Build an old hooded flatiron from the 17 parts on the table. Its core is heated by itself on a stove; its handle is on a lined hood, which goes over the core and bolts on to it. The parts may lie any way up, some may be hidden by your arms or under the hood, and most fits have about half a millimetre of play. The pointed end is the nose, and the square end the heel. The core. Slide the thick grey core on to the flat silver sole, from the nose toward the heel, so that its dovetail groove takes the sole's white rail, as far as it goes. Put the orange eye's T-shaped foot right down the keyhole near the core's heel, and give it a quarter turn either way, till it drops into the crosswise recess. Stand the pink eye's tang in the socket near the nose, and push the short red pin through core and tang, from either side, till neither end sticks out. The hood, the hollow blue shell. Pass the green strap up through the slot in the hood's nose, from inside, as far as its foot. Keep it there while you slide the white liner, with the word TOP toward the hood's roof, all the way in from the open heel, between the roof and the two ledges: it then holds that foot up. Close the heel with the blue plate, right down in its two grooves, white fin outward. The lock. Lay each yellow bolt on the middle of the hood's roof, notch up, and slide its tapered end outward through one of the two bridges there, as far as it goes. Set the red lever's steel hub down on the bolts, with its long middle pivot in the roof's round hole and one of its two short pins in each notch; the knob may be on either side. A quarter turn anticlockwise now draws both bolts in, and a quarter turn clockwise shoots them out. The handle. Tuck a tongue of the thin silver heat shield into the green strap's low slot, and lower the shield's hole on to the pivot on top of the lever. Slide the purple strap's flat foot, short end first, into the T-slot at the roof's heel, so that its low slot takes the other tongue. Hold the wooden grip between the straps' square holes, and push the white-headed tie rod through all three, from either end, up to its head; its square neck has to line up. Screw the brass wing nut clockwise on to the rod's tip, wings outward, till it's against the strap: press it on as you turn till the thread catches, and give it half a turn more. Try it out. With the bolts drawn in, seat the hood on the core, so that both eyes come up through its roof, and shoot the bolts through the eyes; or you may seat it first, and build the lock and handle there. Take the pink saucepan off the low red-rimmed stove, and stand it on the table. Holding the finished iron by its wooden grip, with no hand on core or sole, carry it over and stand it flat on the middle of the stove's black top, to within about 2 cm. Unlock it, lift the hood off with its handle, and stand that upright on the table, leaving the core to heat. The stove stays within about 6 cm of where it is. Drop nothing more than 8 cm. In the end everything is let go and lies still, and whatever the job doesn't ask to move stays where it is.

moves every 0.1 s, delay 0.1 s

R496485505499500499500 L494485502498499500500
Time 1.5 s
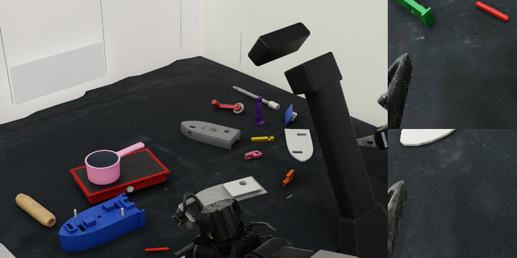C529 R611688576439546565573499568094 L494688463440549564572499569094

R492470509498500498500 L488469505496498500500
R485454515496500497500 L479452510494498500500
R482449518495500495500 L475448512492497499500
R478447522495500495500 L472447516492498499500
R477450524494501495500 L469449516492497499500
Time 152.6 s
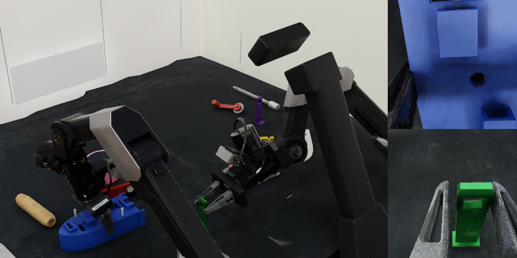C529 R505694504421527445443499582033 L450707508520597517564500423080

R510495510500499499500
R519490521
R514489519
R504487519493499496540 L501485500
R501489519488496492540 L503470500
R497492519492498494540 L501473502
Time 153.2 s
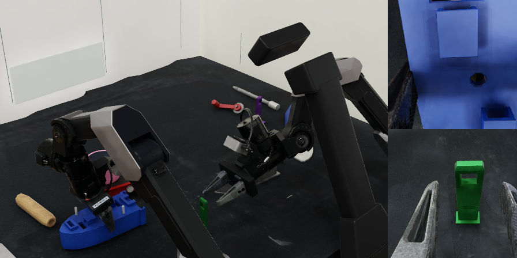C529 R512691511426528439439512578066 L451702508521596516564499423080

R495489518493499496527 L509476504500501500490
R496490516491497494515 L520477503498501498490
R495491519491497493505 L523474503498501499490
R494489521491498494500 L526476504498501500490
R495489520490498494500 L531481505498502500490
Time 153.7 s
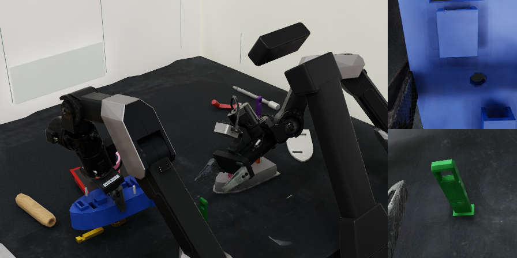C529 R510687518432525431438530572093 L459691510522597514563496423080

R495490519491498493500 L534484505
R495492519491497493500 L534487504499502499490
R495491519490497493500 L535488504499502500490
R494493520491497493500 L536490504
R495493519491497493500 L536491503499502500490
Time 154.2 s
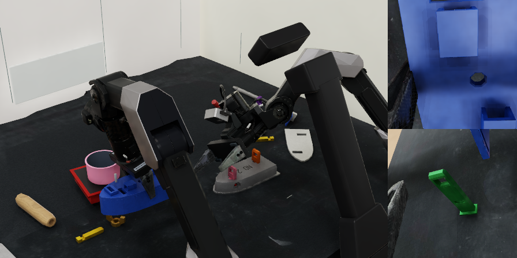C529 R509682527440520423439550561093 L477685512523597510561494421080

R495494518490497492500 L536491503
R495495518491497493500 L535491504
R494495518491497493500 L535491504500501501490
R495495518490497492500 L536492505
R495495518491497492500 L536493505501502501490
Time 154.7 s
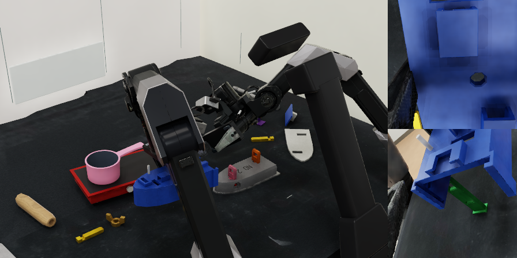C529 R507677535447512416443568546093 L495681514522597509561494421080

R495496518491497492500 L536495504502502501490
R494495519490497492500 L536496504503502501490
R495496517491497493500 L533497504
R496499511495498496500 L521499502
R498502505 L517503503501500500490
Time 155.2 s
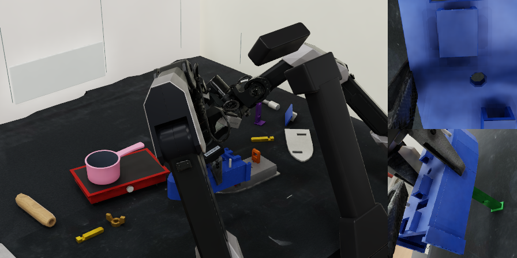C529 R506674543452505412448579533093 L510679516521597512560497420080

R499503501 L516506503
R500502501 L517506502501501500490
L513505502
L511504502
L509503502501500501490
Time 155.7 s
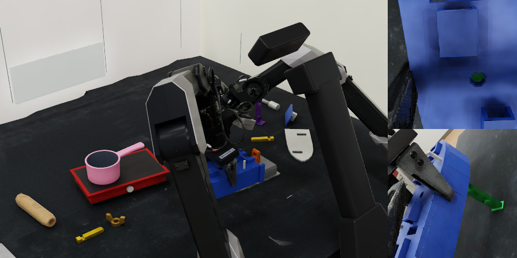C529 R505675543452505412449580532093 L517681517521597514560498420080

L508504501
L508504501
L507503501
L507504502
L505504501
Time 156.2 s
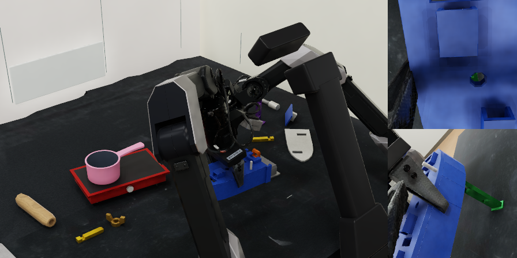C529 R505675543452505412449580532093 L521681517521597515560500420080

L503504501
L501503501
L501503501
L501503501
L501503501
L501502500
hold
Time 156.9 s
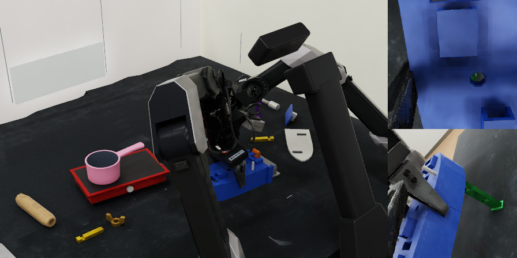C529 R505675543452505412449580532093 L521682518520597515560500420080

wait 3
L501506501501500499490
L501512502
L501515500
L500513500
L500511499
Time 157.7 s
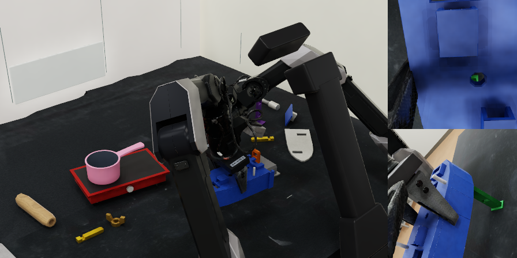C529 R505675543452505412449580532093 L522687518521597516560500420080

L499509499
L500508499
L500508500
L500508500
L500507499
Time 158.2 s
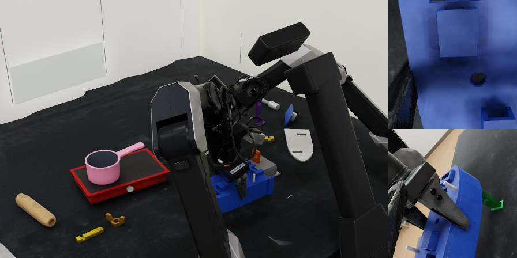C529 R505675543452505412449580532093 L522690518521597516560500420080

L500504499
hold
hold
hold
hold
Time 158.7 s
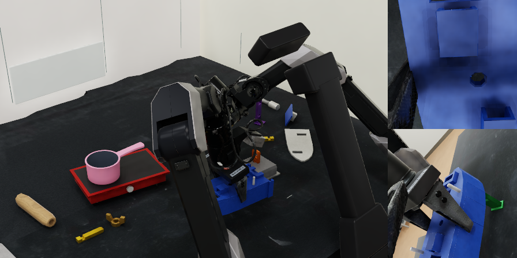C529 R505675543452505412449580532093 L522692518521597516560500420080

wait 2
L500501500
L500502500
L500504500
L500505500
L500505500
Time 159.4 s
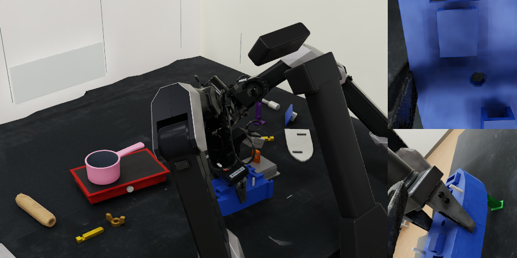C529 R505675543452505412449580532093 L522693518521596516560500420080

L500504500
L501504500
L500505500
L500507500
L500508499
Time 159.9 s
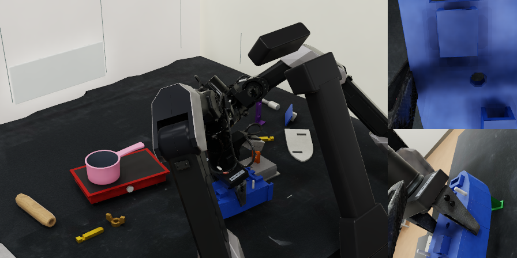C529 R505675543452505412449580532093 L522695519521596516560500420080

L501506499
L500506499
L500507500
L500507500
L501507500
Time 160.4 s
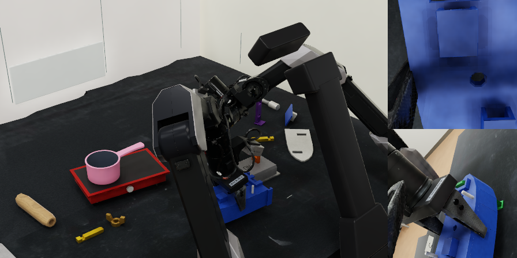C529 R505675543452505412449580532093 L522698518521596516560500420080

L500507500
L500507500
L500507500
L501507500
L500507499
